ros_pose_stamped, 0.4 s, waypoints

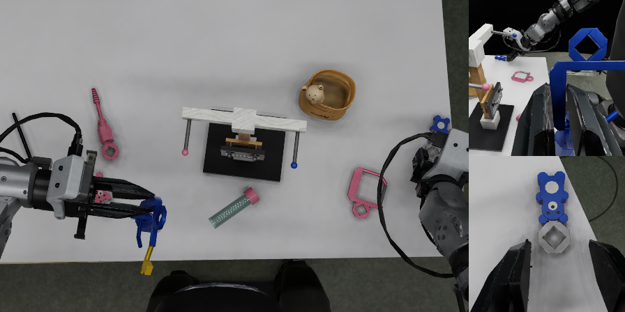R 290 -336 23, 60 -21 -77, -35 -94 -1, 46. L 193 110 270, -12 -98 -15, -99 10 13, 13. Camera 109 0 1028, 18 0 -98, -1 -100 0
right_pose: {position: {x: 0.2904, y: -0.3359, z: 0.0233}, orientation: {x: 0.926, y: -0.168, z: 0.335, w: 0.055}}
right_gripper: {position: 0.0456}
left_pose: {position: {x: 0.1926, y: 0.1101, z: 0.2702}, orientation: {x: 0.540, y: -0.535, z: 0.398, w: 0.514}}
left_gripper: {position: 0.0126}

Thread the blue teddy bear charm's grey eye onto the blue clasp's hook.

right_pose: {position: {x: 0.2998, y: -0.3345, z: 0.0123}, orientation: {x: 0.927, y: -0.164, z: 0.333, w: 0.049}}
right_gripper: {position: 0.0464}
left_pose: {position: {x: 0.1926, y: 0.1100, z: 0.2701}, orientation: {x: 0.540, y: -0.534, z: 0.398, w: 0.514}}
left_gripper: {position: 0.0000}
